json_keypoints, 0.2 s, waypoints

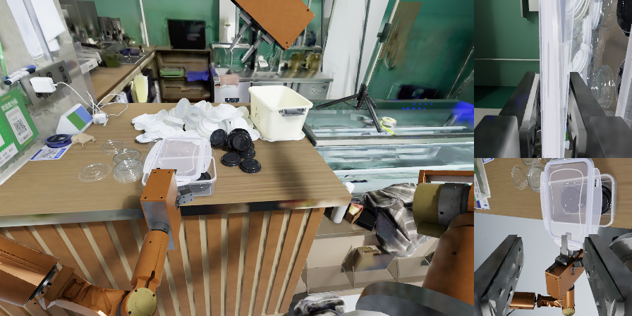R 585 -327 376, 29 51 -81, -41 -70 -59, 29. L 549 -130 111, 88 -47 3, 3 -1 -100, 10. Base. Head -32 34. Camera 108 -28 460, 70 -45 -56, -52 -85 4
{"right": {"points": [549.4, -388.4, 473.0, 594.5, -310.2, 390.3, 574.8, -344.1, 361.7]}, "left": {"points": [442.5, -74.3, 106.7, 549.1, -130.5, 95.7, 548.2, -130.1, 125.7]}, "base": [0.0, 0.0, 0.000], "head": [-0.550, 0.601]}

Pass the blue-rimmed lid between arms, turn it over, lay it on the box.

{"right": {"points": [549.4, -388.4, 473.1, 594.4, -310.3, 390.4, 574.9, -343.9, 362.0]}, "left": {"points": [441.7, -73.8, 84.2, 548.1, -129.9, 78.6, 547.5, -129.6, 98.6]}, "head": [-0.550, 0.598]}
